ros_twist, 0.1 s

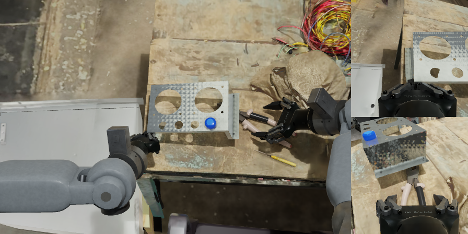R 559 -373 24, 17 62 -77, 96 -27 0, 83. L 475 -101 23, 67 -8 -74, 13 -96 23, 2. Camera 147 -228 945, 38 8 -92, 19 -98 0

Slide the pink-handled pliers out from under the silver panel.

right_twist: {linear: {x: 0.004, y: 0.009, z: -0.020}, angular: {x: 0.00, y: 0.00, z: 0.00}}
right_gripper: {position: 0.084}
left_twist: {linear: {x: -0.002, y: -0.005, z: 0.000}, angular: {x: 0.00, y: 0.00, z: 0.00}}
left_gripper: {position: 0.000}
